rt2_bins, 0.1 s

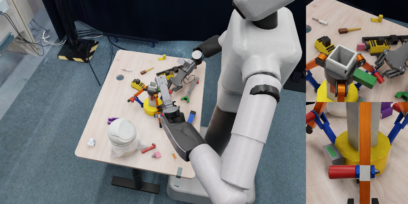R 290 -190 47, 49 79 -35, 84 -54 -2, 21. L 288 27 205, 23 -71 -67, -89 -43 15, 0. Camera 214 696 1121, 11 -59 -80, -98 -19 0

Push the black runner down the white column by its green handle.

0 128 128 128 128 128 128 178 131 131 128 128 119 118 255
